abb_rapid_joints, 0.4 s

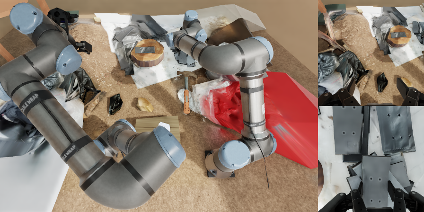R joints -69 -134 -73 -63 90 25, 746 -162 28, 0 0 -100, -8 -100 0, 54. L joints -45 -54 -110 -85 69 42, 380 360 416, 48 -3 -88, -2 -100 2, 88. Camera -194 39 1002, 48 -2 -88, -1 -100 2
T_ROB_R: MoveAbsJ [-69.2,-134.3,-72.7,-62.8,90.4,25.4], vmax, fine, tool0;
T_ROB_R: g_MoveTo 54.5;
T_ROB_L: MoveAbsJ [-45.4,-53.7,-110.4,-85.4,69.1,41.7], vmax, fine, tool0;
T_ROB_L: g_MoveTo 87.6;

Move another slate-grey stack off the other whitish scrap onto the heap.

T_ROB_R: MoveAbsJ [-69.2,-133.2,-71.9,-64.8,90.4,25.3], vmax, fine, tool0;
T_ROB_R: g_MoveTo 40.1;
